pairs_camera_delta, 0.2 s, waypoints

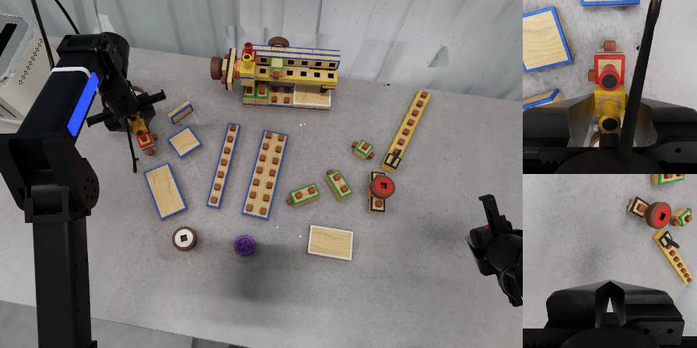R 359 111 576, 3 -5 100, -28 -96 -4, 0. L -289 -110 793, 1 39 92, -92 37 -15, 31. Camera 757, 0 -37 -93

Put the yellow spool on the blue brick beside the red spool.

R: position x=+0 y=+0 z=+0 rotation rx=+0.0 ry=-0.1 rz=-0.1 | L: position x=+0 y=+0 z=+2 rotation rx=+0.6 ry=+0.0 rz=+0.0 grip=-31
